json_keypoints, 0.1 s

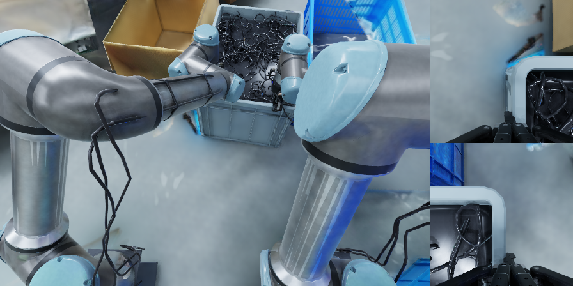R 600 -229 353, -1 1 -100, -98 18 1, 0. L 648 30 351, 0 1 -100, 98 -18 -1, 0. Camera 52 -19 1126, 45 3 -89, 1 -100 -3
{"right": {"points": [600.8, -230.0, 472.6, 609.7, -230.9, 352.6, 590.0, -227.3, 352.7]}, "left": {"points": [648.5, 29.6, 471.2, 657.8, 28.4, 351.1, 638.1, 32.0, 351.2]}}

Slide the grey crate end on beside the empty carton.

{"right": {"points": [610.3, -233.5, 472.9, 619.7, -234.7, 352.9, 600.1, -231.2, 352.9]}, "left": {"points": [658.0, 27.1, 471.2, 667.8, 25.7, 351.2, 648.1, 29.3, 351.2]}}
